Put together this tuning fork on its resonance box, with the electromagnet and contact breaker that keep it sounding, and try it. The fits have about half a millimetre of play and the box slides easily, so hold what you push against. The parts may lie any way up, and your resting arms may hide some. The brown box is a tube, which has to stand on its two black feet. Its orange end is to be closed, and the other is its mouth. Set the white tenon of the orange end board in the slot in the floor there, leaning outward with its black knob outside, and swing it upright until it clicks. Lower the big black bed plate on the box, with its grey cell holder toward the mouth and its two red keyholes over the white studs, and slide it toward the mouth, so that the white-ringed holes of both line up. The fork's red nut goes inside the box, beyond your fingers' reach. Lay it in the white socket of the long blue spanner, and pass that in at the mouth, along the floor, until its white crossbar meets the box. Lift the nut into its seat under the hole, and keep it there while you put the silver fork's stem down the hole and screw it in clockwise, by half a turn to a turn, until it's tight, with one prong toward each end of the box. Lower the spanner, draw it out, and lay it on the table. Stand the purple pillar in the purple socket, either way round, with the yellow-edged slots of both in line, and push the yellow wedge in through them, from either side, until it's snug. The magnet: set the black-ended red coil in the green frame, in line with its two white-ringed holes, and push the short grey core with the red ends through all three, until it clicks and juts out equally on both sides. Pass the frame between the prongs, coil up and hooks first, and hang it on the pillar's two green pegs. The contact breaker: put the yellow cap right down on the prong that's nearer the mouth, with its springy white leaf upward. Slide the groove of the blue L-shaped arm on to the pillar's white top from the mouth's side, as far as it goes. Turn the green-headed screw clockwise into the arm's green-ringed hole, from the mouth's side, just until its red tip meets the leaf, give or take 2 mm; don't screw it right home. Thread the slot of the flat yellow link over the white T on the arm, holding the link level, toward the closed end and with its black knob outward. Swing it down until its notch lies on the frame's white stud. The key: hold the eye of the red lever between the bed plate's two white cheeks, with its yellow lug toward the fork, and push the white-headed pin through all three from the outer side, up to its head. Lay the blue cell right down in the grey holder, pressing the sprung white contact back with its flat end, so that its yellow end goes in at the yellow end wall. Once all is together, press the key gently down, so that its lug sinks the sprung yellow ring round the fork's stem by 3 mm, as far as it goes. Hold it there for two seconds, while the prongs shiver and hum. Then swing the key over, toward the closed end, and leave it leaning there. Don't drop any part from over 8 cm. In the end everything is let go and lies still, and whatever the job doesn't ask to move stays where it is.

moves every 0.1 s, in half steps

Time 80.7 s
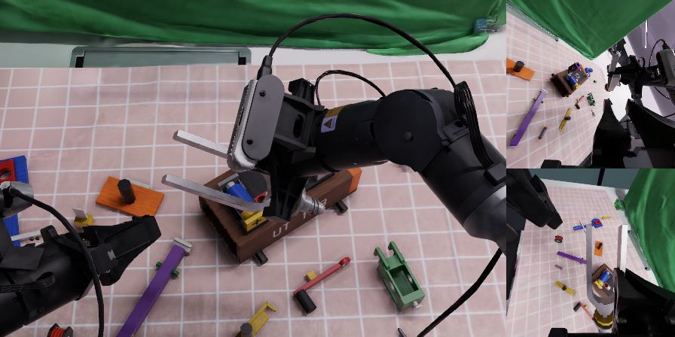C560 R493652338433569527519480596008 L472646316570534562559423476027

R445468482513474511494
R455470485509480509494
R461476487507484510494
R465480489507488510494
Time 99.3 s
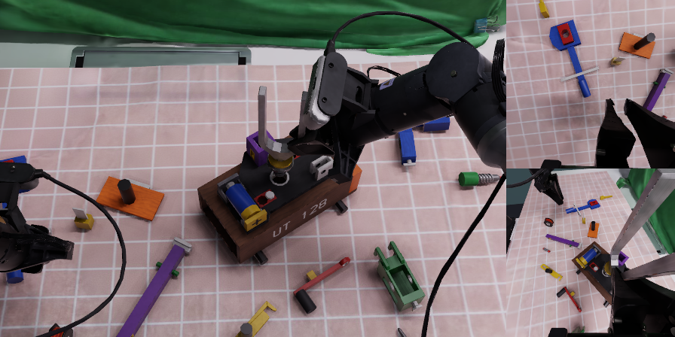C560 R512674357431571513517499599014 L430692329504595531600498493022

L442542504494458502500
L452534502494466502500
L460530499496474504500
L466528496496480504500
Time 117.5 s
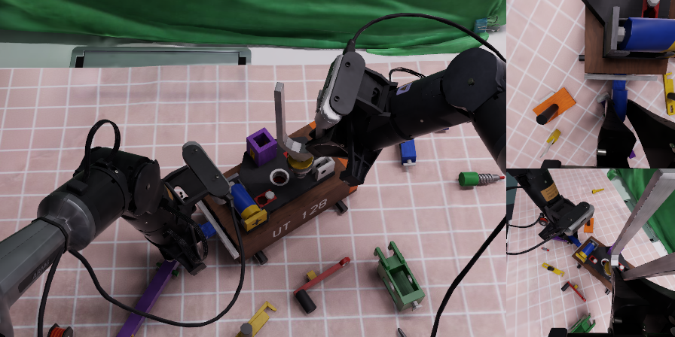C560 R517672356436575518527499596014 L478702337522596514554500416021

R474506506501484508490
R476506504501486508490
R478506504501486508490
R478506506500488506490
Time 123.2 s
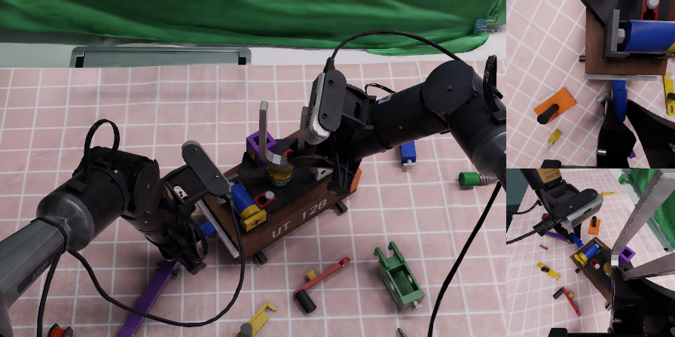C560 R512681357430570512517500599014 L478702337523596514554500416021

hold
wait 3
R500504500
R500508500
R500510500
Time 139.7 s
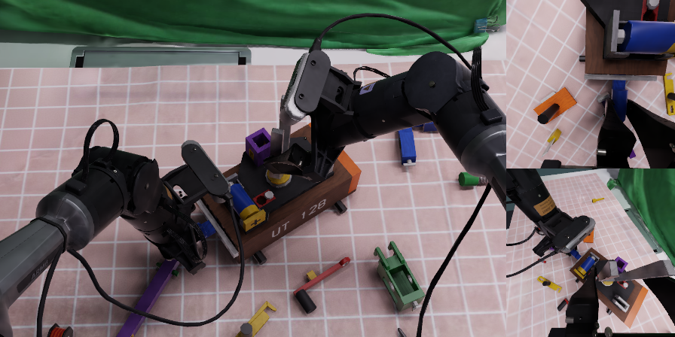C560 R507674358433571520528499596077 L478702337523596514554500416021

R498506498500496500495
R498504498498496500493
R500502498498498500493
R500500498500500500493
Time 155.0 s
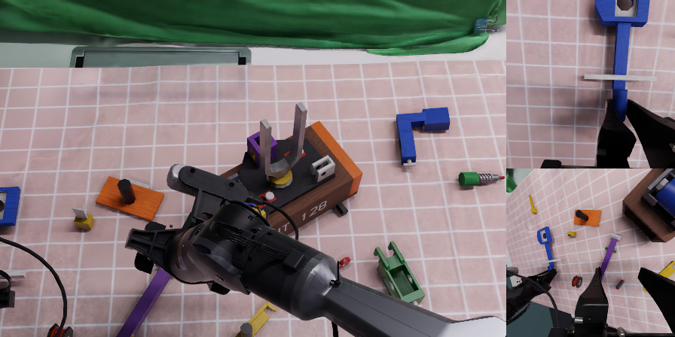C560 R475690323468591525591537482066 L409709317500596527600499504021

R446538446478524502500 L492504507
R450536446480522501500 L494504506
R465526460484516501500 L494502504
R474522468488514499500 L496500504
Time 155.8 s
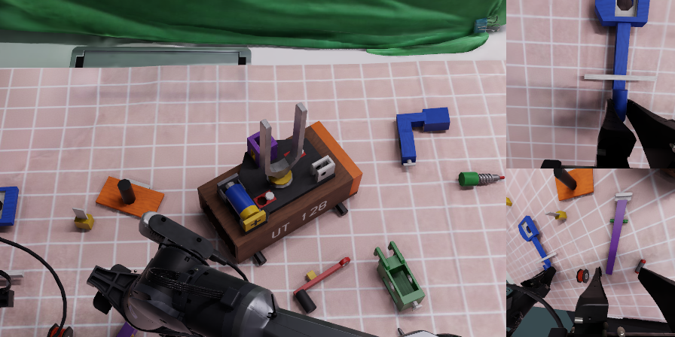C560 R464700311472594516586533462066 L408709317499596527600500504021

R489510483494508498500
R491508485496506498500
R491508485496506498500
R491508485496506498500
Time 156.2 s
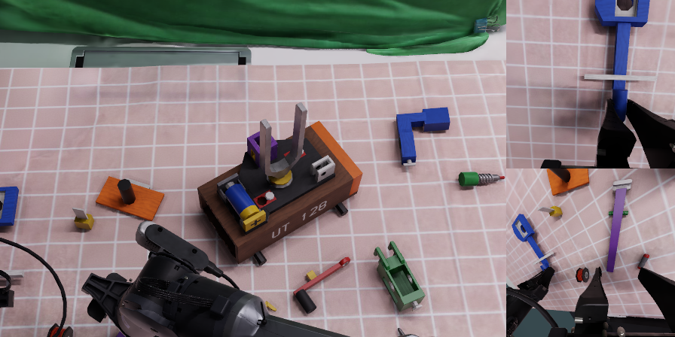C560 R462701308472595515585531458066 L408709317499596527600500504021

R491508487496506498500
R493504490
R498502494
hold
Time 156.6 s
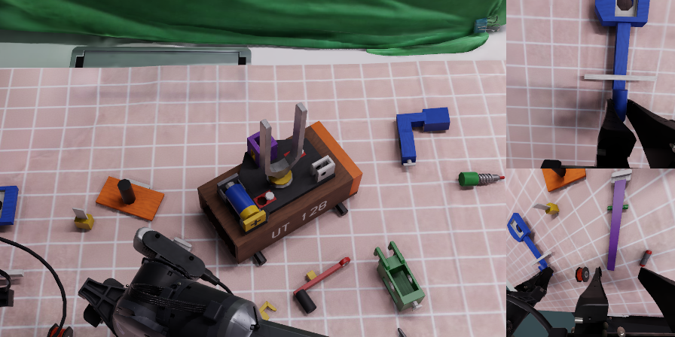C560 R462702307473595514584530455066 L408709318499596527600500504021

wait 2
L500506500
L500512498
L500512498
L500514496
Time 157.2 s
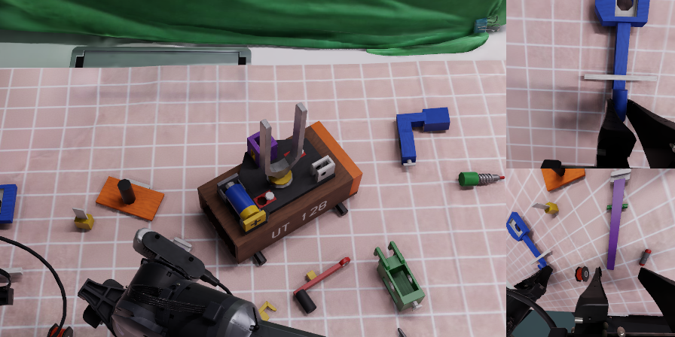C560 R462702307473595514584530455066 L408710318498596528600501504021

L502518494
L503518492
L503514492
L503514492
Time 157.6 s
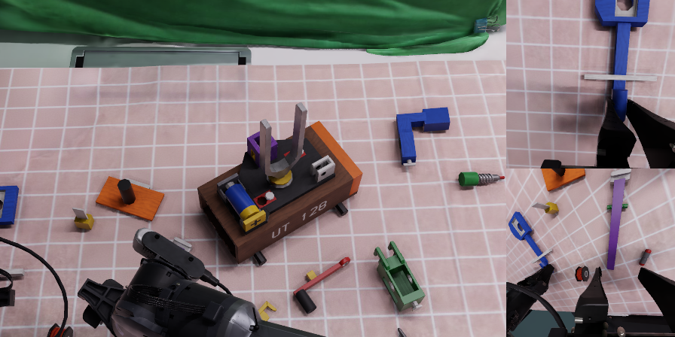C560 R462702307473595514584530455066 L407712319498596528600501504021

L503514492
L503514490
L503510490
L503508490
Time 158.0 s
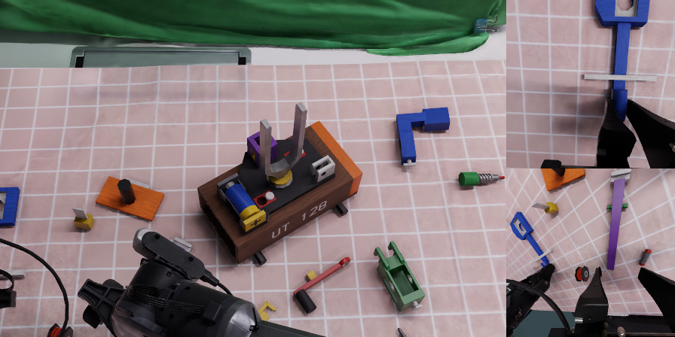C560 R462702307473595514584530455066 L407713319498596528600501504021

L503508490
L503508490
L503506490
L504504494
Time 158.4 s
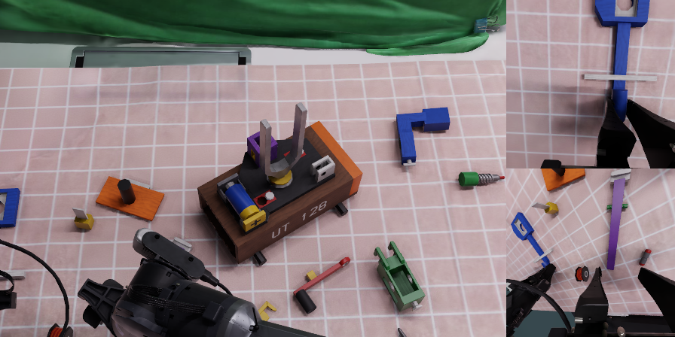C560 R462702307473595514584530455066 L408713318498596528600501504021

L504504494
L502504494
L502502494
L502502494
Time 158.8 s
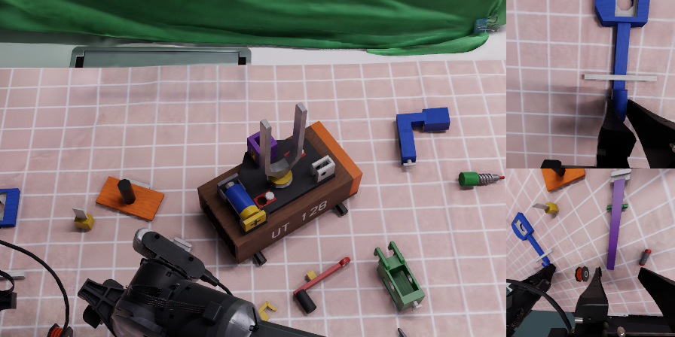C560 R462702307473595514584530455066 L408713318498596528600501504021

L502502496
L502502496
L502502496
L502502496
L502502496
L502502496
hold
R500500500498500500495 L502502498500500500514
R500500500498500500495 L500502498500500500512
R500500500500500500493 L500500500500498500509
R500500500500498502493 L498496506
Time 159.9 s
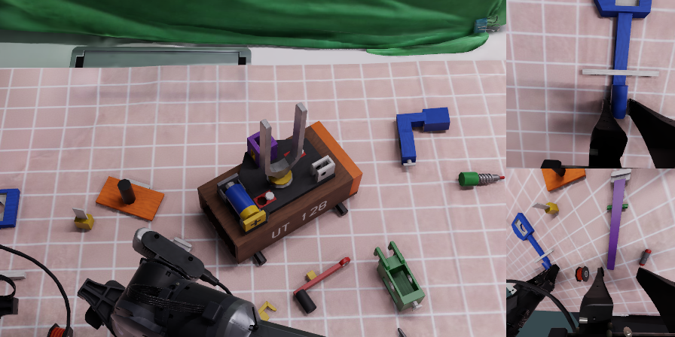C560 R461702307474595514584530455058 L408714316499596526600500504031

R500500500500500502493 L497494510
R500500500500500500493 L499494510
R500500500500500502493 L499494508
R500500500500500502493 L497494508
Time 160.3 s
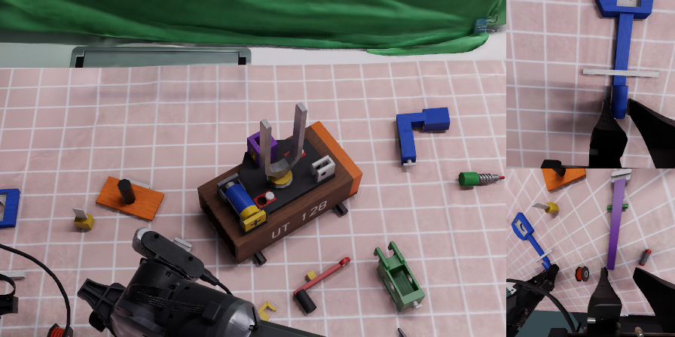C560 R462702307474595514584530455047 L408714317499596526600499505031

R500500500500500500494 L497496508
L498496506
L498498504
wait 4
L500488498
L500478496
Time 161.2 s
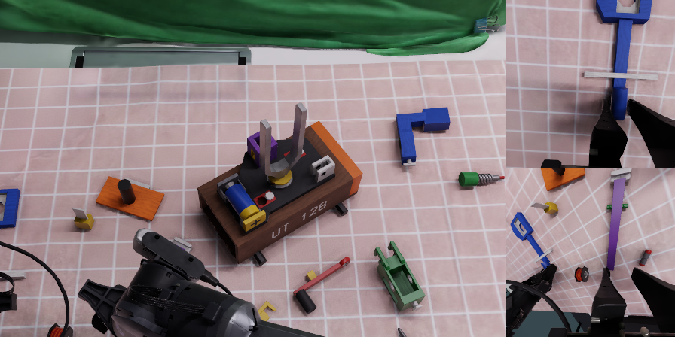C560 R462703307474595514584530455043 L408713318498596528600500505031

L502480496
L503480492
L503480490
L503480490500502500500
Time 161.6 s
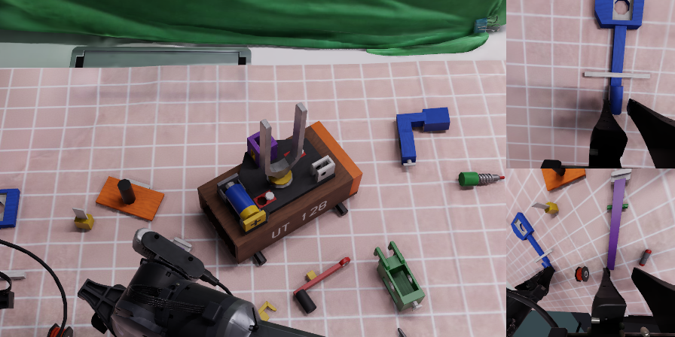C560 R462702307474595514584530455043 L408710317498596528600500505031

L501486492
L501486492
L501484490
L501482490
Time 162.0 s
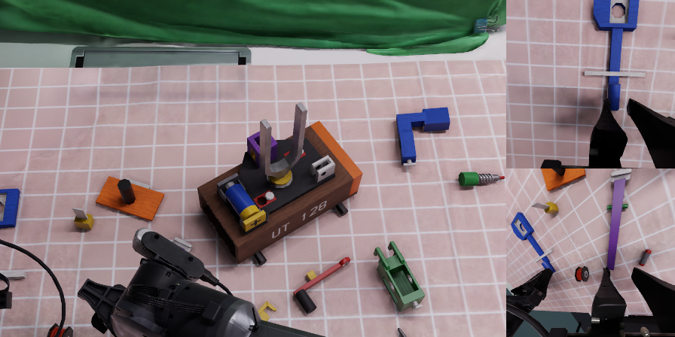C560 R462702307474595514584530455043 L408707317498596529600501504031

L501484490
L501488492
L500494494
L500496496
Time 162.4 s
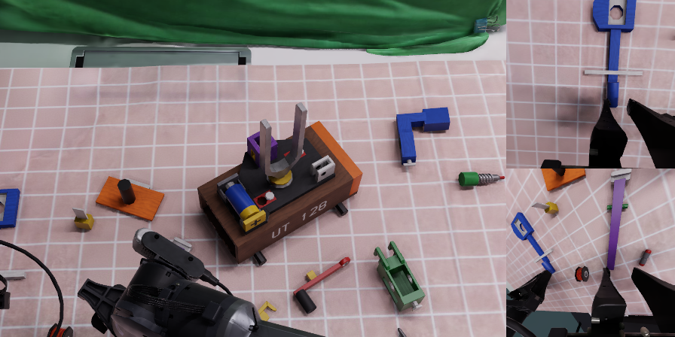C560 R462702307474595514584530455043 L408706316498596528600501504031

L500498496
L500498494
L502498494
L502498496
hold
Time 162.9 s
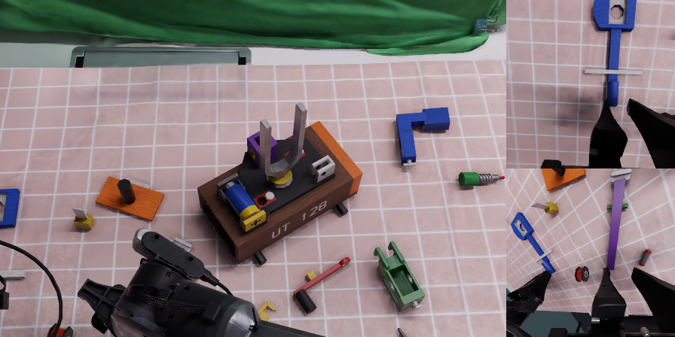C560 R462702307474595514584530455043 L408706316499596528600500504031

hold
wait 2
R494510500
R490522503
R486532503
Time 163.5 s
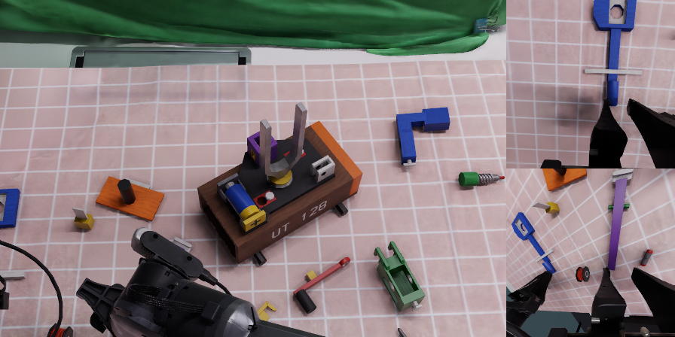C560 R461703307474595514584530455043 L408706316499596528600500504031

R484542503498500502500
R486532503
R486526503
R488526503
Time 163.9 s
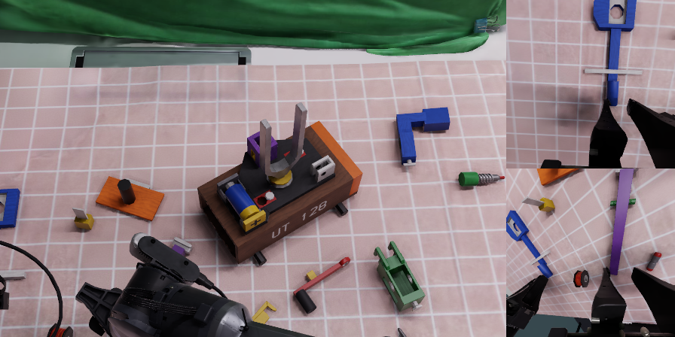C560 R460707307474596513584530455043 L408706316499596528600500504031

R492522503
R490522505
R490522505
R490522505
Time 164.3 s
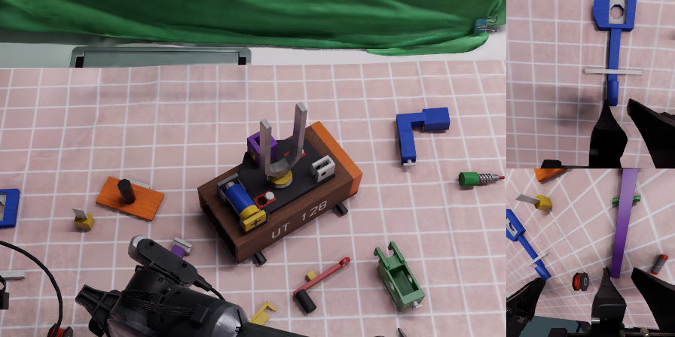C560 R459710307474596513585530455043 L408706316499596528600500504031

R490522505
R490522507
R490522507
R492516505
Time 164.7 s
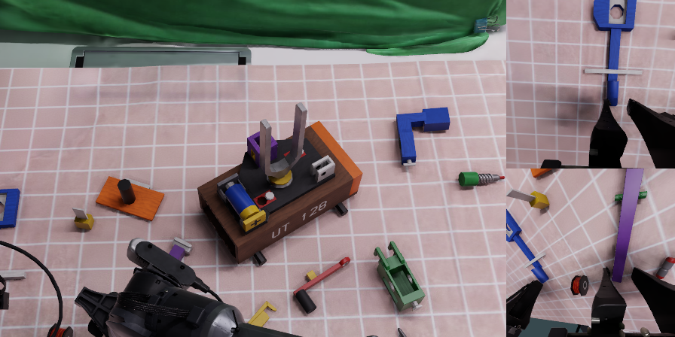C560 R458712308474596513585529456043 L408706316499596528600500504031

R494512504
R496508504
R496508504
R496508504
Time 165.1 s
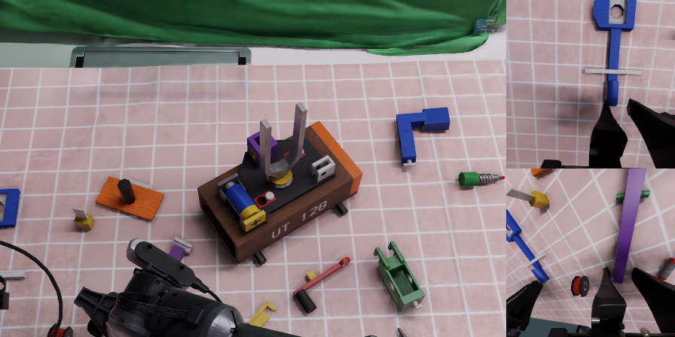C560 R458713308473595513584530456043 L408706316499596528600500504032

R498508502
R500506502
R500504502
hold
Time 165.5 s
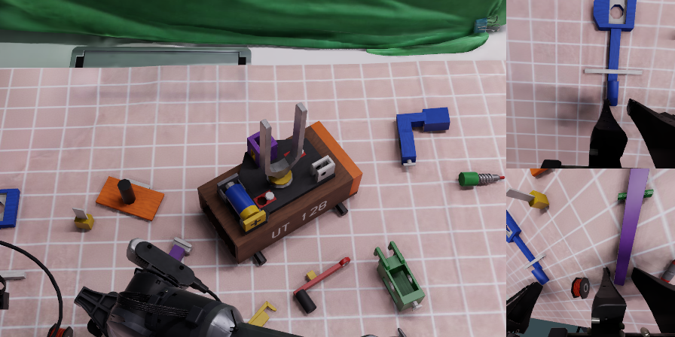C560 R458713308473595513584530456043 L408706316499596528600500504031

hold
hold
hold
R500498500502500500460
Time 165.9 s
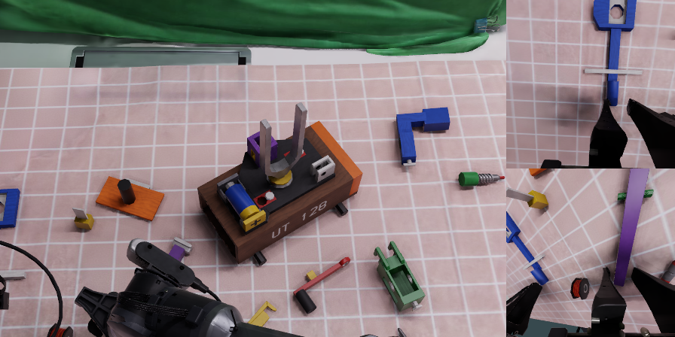C560 R458714308473595513584530456035 L408706316499596528600500504031

R500498500502500500460
R500500498500500500473
R500500498500500500484
R500500498500500500484
R500500498500500500484
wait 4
R502490500 L513478517504508498509
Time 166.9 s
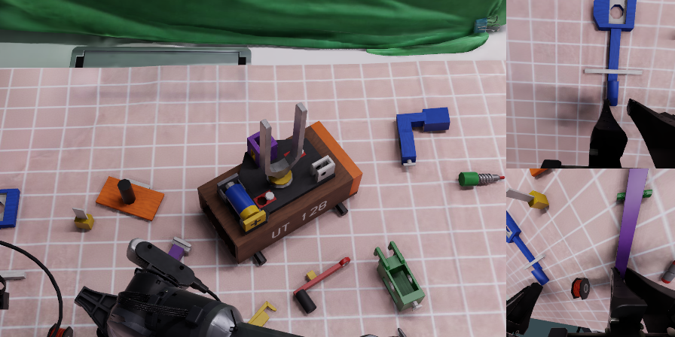C560 R458714308472595513584531455017 L408705316499596528600500504034

R502482500 L526458532508516497509
R502474500 L538440547512524497505
R502474500 L531454538510518497500
R502446502502498500490 L537436541516522497500
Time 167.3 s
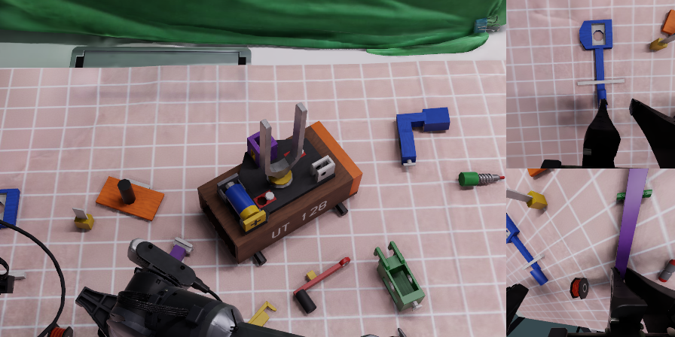C560 R458713308474596513584529455017 L412698321502595532600499494040

R500418506504496504490 L548414547520528497500
R515412507510490505490 L556404546522532496500
R527418508517484507490 L555410540520532497500
R537432507520480505490 L554420530518528497500
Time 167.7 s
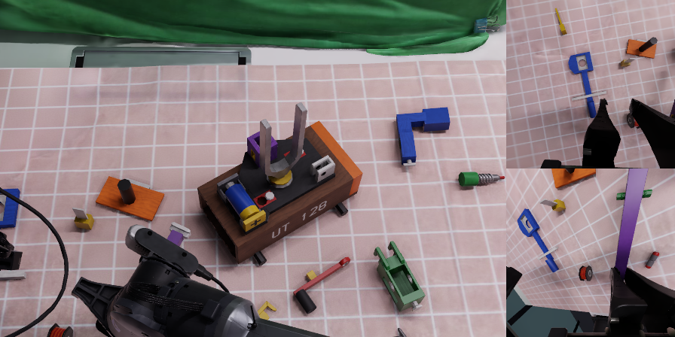C560 R460701308470594515586534461017 L420684328509590542598500478040

R527458508516484503490 L540446521512520497500
R529480508518484503490 L543448519512520495500
R534496505520482505490 L552444520511524491500
R542504503523478506490 L562432524511528491500
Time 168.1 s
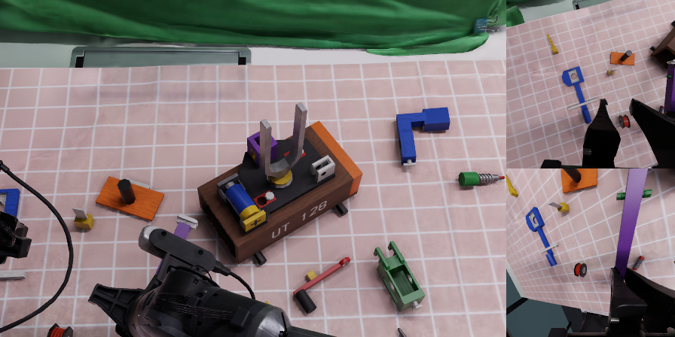C560 R466700307467592520588538471017 L427676331517588545594499467040

R529498506516484505490 L547448519510520493500
R527496506519482507490 L553454516507522491500
R530498504523478510490 L565456517507526489500
R536502501525476510490 L574452519507530487500
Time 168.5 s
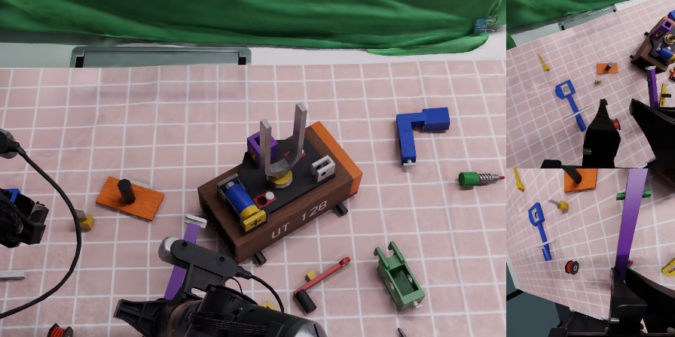C560 R472702306462589524589543483017 L435668334526585546589497455040

R536500501525476512490 L582460518505532484500
R534496502527474514490 L588466518501532482500
R528494502527476514490 L583472516501530484500
R524488504529476514490 L585478512499530484500
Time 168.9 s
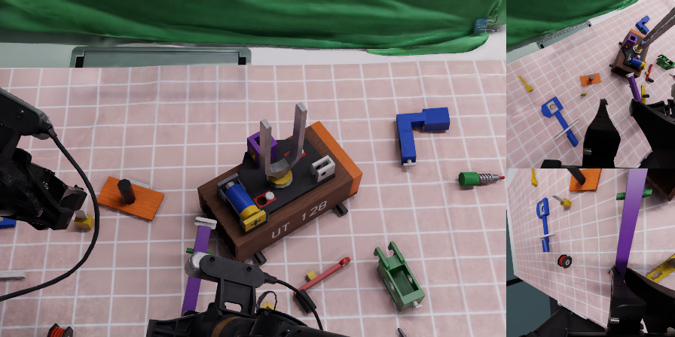C560 R478704306454584528587548497017 L446663336539582543581492443040

R522482504529478516490 L589482512499532482500
R520480505527480514490 L585486510499530484500
R519474507529482516490 L589488508501530484500
R519470511531484516490 L592490503501532484500
